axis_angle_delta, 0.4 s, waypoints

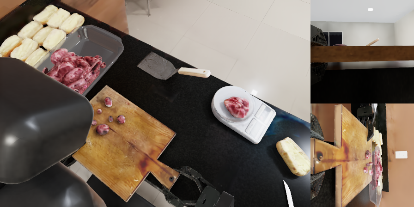R 211 -161 35, 4 96 -26, 100 -4 -2, 63. L 147 141 36, 98 -19 -2, -2 0 -100, 24. Camera 82 -196 763, 40 26 -88, 55 -84 0

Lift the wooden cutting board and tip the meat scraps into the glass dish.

right position: 0.4 0.1 2.1; rotation: 0.40 -0.90 0.16 0.9; gripper: 2.2
left position: 0.3 0.1 2.2; rotation: 0.05 -0.99 0.12 1.2; gripper: 0.0
